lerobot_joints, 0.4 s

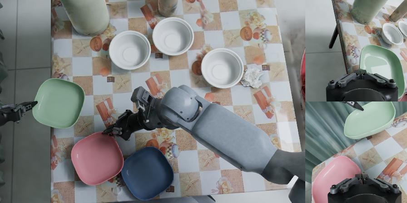R joints -39 69 -30 80 28 -37 -38, 320 143 54, -7 75 -66, 87 -28 -41, 3. L joints 68 -21 -2 -89 -77 24 17, 416 335 106, 46 -49 -74, -23 -87 43, 2. Camera 156 7 1062, 24 -2 -97, -7 -100 0
{"right_j1.pos": -39.5, "right_j2.pos": 69.2, "right_j3.pos": -30.1, "right_j4.pos": 80.0, "right_j5.pos": 27.7, "right_j6.pos": -36.7, "right_j7.pos": -37.5, "right_grip.pos": 3, "left_j1.pos": 67.8, "left_j2.pos": -20.6, "left_j3.pos": -1.9, "left_j4.pos": -89.0, "left_j5.pos": -77.4, "left_j6.pos": 24.0, "left_j7.pos": 17.1, "left_grip.pos": 2}

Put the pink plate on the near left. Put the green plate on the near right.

{"right_j1.pos": -37.3, "right_j2.pos": 71.4, "right_j3.pos": -33.5, "right_j4.pos": 75.7, "right_j5.pos": 29.3, "right_j6.pos": -35.1, "right_j7.pos": -36.8, "right_grip.pos": 0, "left_j1.pos": 67.7, "left_j2.pos": -20.5, "left_j3.pos": -1.6, "left_j4.pos": -89.0, "left_j5.pos": -77.4, "left_j6.pos": 24.0, "left_j7.pos": 17.1, "left_grip.pos": 0}
